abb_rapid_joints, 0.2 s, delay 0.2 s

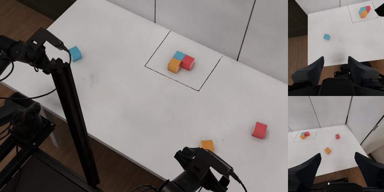R joints -11 0 -27 2 62 0, 110 -322 247, 83 -16 -53, -19 -98 0, 100. L joints 3 33 -39 0 66 13, 156 312 239, 54 0 -84, -15 -98 -9, 73. Camera -371 -396 1270, 47 29 -84, 53 -85 0
T_ROB_R: MoveAbsJ [-11.3,-0.3,-26.9,1.5,61.9,-0.2], vmax, fine, tool0;
T_ROB_R: g_MoveTo 99.8;
T_ROB_L: MoveAbsJ [3.0,33.1,-39.4,-0.3,66.1,12.9], vmax, fine, tool0;
T_ROB_L: g_MoveTo 73.2;

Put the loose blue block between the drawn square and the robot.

T_ROB_L: MoveAbsJ [5.3,53.3,-48.0,0.1,62.7,19.1], vmax, fine, tool0;
T_ROB_L: g_MoveTo 71.5;
